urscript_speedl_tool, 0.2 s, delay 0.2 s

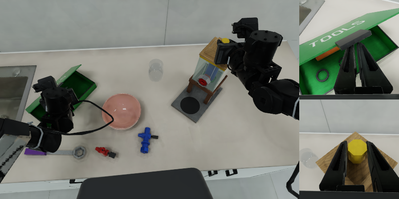R 226 430 423, -9 33 94, 100 1 9, 22. L -315 583 346, -38 41 83, 91 0 42, 4. Camera 722, 0 88 47, 100 0 0

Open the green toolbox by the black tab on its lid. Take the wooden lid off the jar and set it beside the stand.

speedl(in_tool([0.000, 0.000, 0.000, 0.00, 0.00, 0.00]), a=5) # right
rq_move(255) # right
speedl(in_tool([0.096, -0.071, 0.091, 0.00, 0.15, 0.02]), a=5) # left
rq_move(247) # left
